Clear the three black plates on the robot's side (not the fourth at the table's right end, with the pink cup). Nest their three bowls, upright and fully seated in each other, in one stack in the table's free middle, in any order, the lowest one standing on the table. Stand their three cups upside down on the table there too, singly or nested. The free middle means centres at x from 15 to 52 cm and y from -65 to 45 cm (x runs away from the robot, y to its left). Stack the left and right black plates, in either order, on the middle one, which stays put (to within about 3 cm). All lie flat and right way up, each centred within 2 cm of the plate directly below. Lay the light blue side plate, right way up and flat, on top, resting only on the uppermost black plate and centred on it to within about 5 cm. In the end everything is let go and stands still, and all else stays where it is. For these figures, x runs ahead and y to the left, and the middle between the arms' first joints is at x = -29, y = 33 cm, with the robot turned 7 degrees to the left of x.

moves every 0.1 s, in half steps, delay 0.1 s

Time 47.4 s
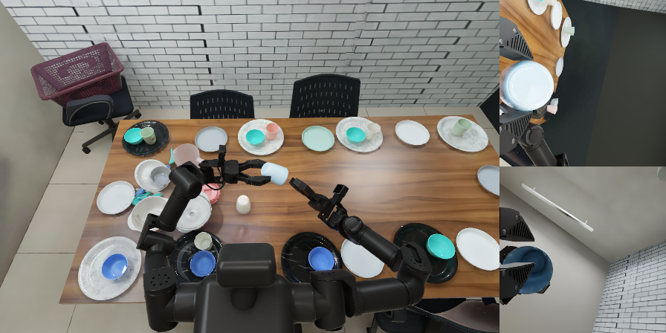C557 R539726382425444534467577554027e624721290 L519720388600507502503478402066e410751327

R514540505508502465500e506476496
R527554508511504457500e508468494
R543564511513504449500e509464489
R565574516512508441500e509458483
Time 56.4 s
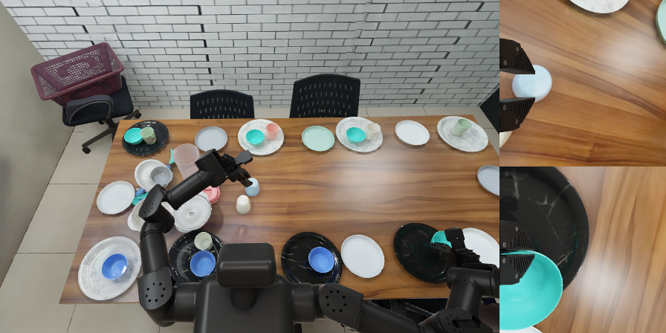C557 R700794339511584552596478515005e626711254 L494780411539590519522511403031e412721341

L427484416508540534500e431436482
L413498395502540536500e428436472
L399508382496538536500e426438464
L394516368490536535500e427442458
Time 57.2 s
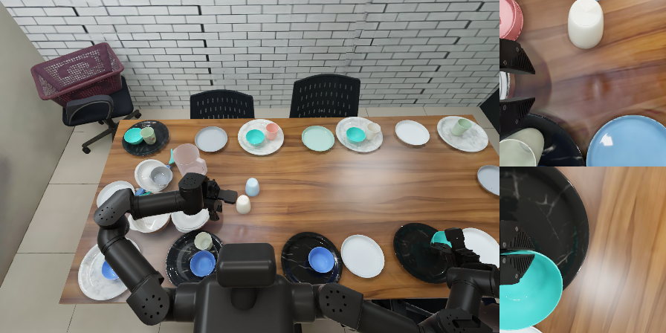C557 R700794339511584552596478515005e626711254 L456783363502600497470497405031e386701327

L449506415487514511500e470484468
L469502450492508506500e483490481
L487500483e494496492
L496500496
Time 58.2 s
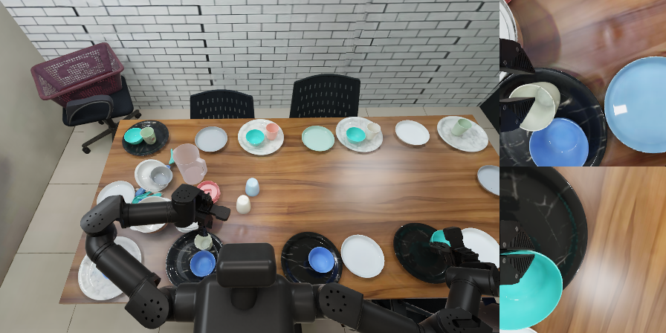C557 R696793345508585552595477523005e626710258 L449783351497600491464490407031e381698322

R258484729496410494496e514482599
R330496641496440496496e508490568
R281504628496432498496e503492578
R175522626492402496496e495496611
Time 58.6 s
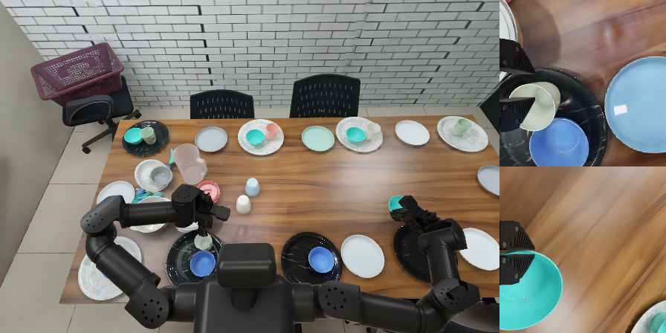C557 R658792378487587547571475566005e628708273 L449784351497600491464490407031e381698322

R230510603496422500496e495500588
R230522541494424502496e485508585
R161528501494402500496e474516606
R223512499496424506496e477512584
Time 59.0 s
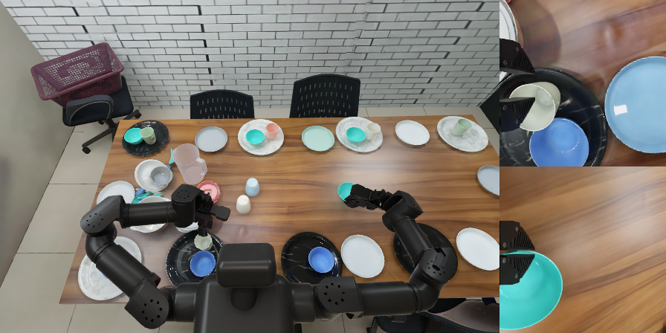C557 R589796393460588526513478597004e625709291 L449783351497600491464490407031e381698322

R273510458496436506496e474516568
R255510427498426504496e466524574
R308502438498444508496e473518556
R380500445500462506496e480514535
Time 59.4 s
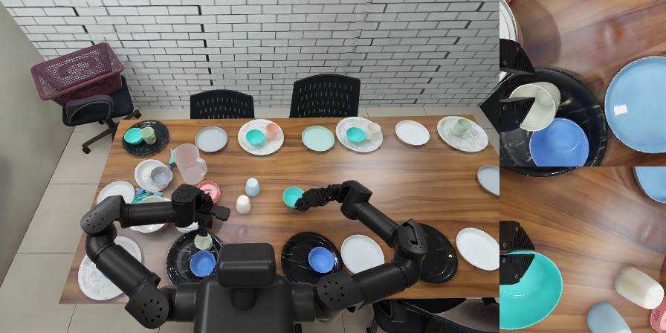C557 R546797382450587505471479593004e620712306 L449783351497600491464490407031e381698322

R413502455500470504496e484512527
R436498468498480504496e489508519
R490500495
hold
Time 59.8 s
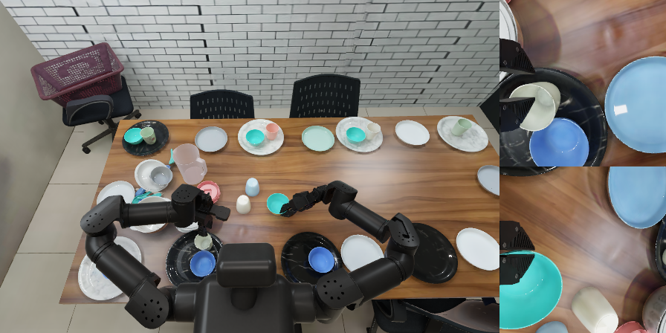C557 R535797377449586498460478589004e618714310 L449783351497600491464490407031e381698321

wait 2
R500506498 L500508500504508498500
R500512500502500500496 L500518500508514496500
R500516500 L502524496510516495500
R502518498 L502524494510516495500
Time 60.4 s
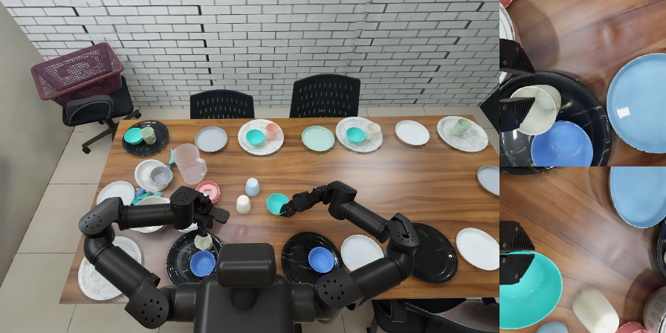C557 R535798377449586499460477589004e618715310 L449786352498600497457496410031e379699320

R502518498 L502524492504510496500
R502518500502500500496 L500524494
R500516500 L500524498
R502514498 L500524500
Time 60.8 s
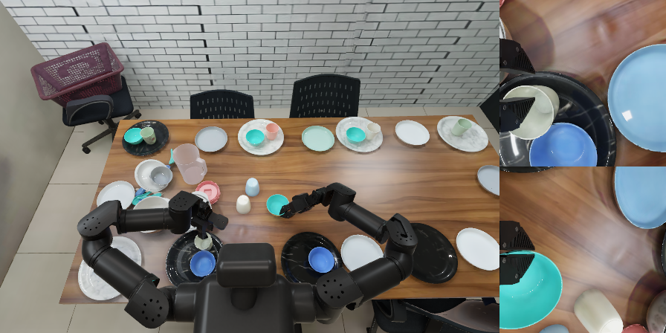C557 R535801377449586500460476588004e617715310 L449790351500600499453499412031e378701319

R502510498 L502524500
R502508500 L502524498
R500508500 L502520498
R500508500 L500516500
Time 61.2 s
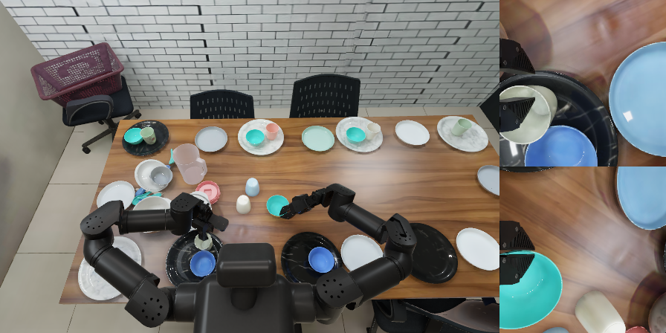C557 R535803377449586500460476588004e617716310 L449794350500600498453499412031e378702319

R500508500 L500510500500500500470
R502508500 L502506500498500500470
R502506500500502500520 L502502500500500500479
R502504500500502500520
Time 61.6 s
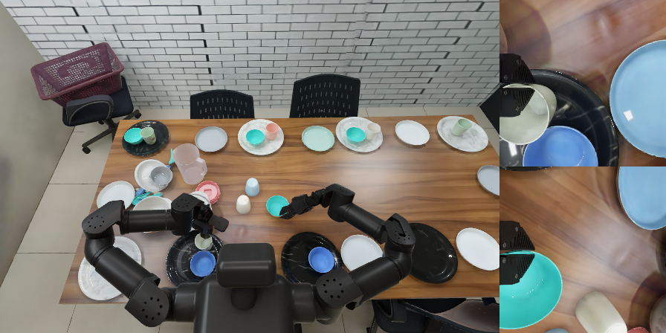C557 R535804377449586500460476588007e617716311 L449795351500600498453498412005e379703320

R502502498500500500516
R500502498500500500507
hold
hold
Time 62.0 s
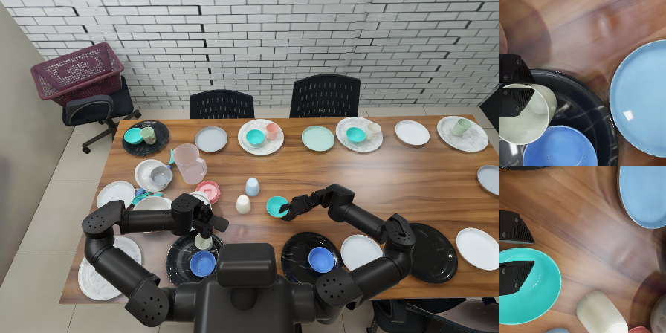C557 R535804377449586500460476588023e617716310 L449796350500600498453498412005e378703320

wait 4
R500490500 L500490500
R500480500 L500480500
R500470502 L500472500
R498468504 L500472498
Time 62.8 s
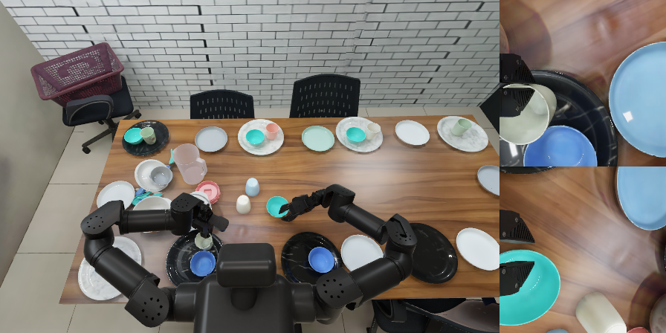C557 R535802376449586500460477589023e618715310 L449793351500600499453499412005e378702319

R498468504 L498472498
R498468504 L498472498
R500468504 L500470498
R498470504 L500470498
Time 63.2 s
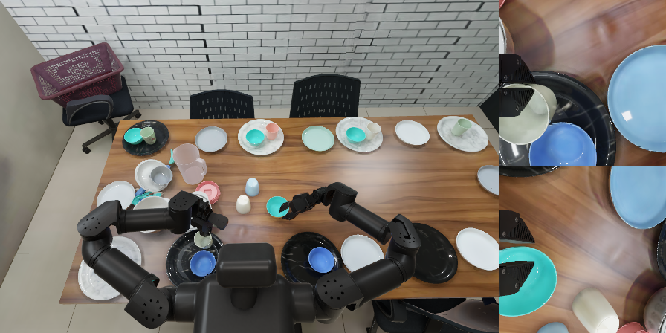C557 R535796376449586500460477589023e619714308 L449788351500600499453499412005e378700318

R498470504 L498472500
R498468504 L498472498
R500468504 L500472498
R498468504 L500472498
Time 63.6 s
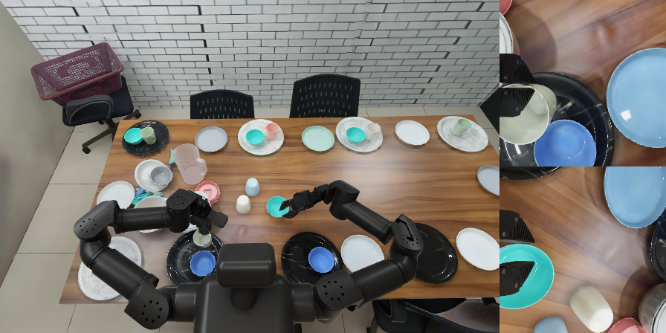C557 R535791376449586500460477589023e619712308 L449783351500600499453499412005e377698317

R498470504500500502540 L498472498
R498468504500500502540 L498470498
R500480504502500500540 L498480498
R498488504502500500536 L500492498
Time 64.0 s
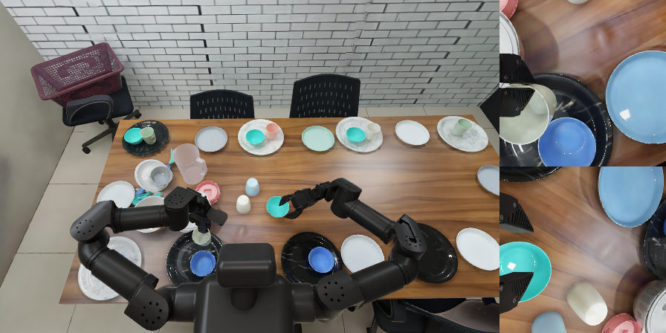C557 R535787376448586500460477589062e620711307 L449778351500600499453499412005e377696317

R498496504502500500525 L500498496
R500496504502500500514 L500498496
R500496502500498500505 L500498496
R500496502 L500498496
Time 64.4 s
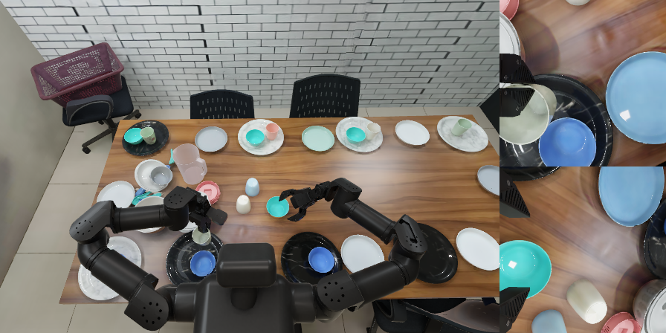C557 R535787376449586499460477589087e620711307 L449778351500600499453499412005e377696316

R498496504
hold
hold
hold
